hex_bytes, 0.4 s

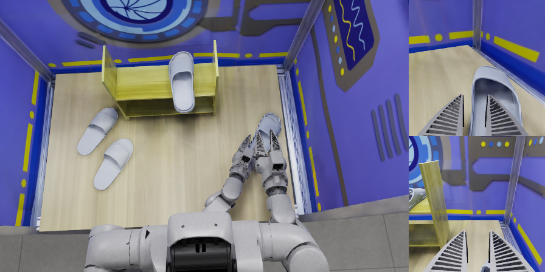R 214 1093 348, -4 37 93, 100 0 4, 38. L 213 1342 399, 39 46 80, 90 0 -43, 38. Camera 1398, -1 95 30, 100 1 0

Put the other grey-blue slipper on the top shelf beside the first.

800800800800800800AB48087F895880380280DAA9
